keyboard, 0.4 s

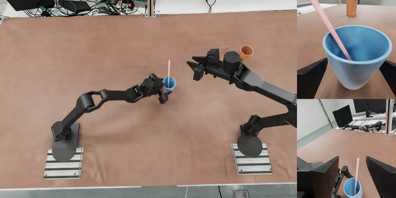R 197 715 468, -78 28 56, 63 32 71, 46. L 104 981 461, 83 37 41, 44 1 -90, 86. Camera 1043, -1 93 36, 100 1 0

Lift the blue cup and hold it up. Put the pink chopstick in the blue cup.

R> x1 L> a57 r21 s28
